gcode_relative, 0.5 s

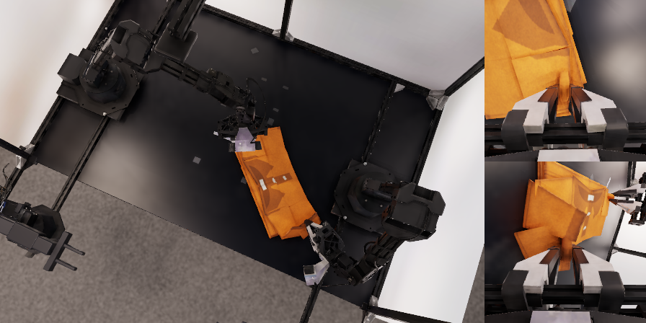R -162 -320 58, 41 75 -52, 33 40 85, 12. L 0 -37 39, -23 -11 -97, -47 88 1, 12. Camera -354 -192 1281, 23 10 -97, 40 -91 0

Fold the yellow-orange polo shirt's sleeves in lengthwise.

T1 G91 G1 X0.0 Y0.0 Z0.0 A0.0 B0.0 C0.0 S0.0
T2 G91 G1 X0.1 Y-1.1 Z1.3 A-0.2 B0.0 C0.0 S0.0
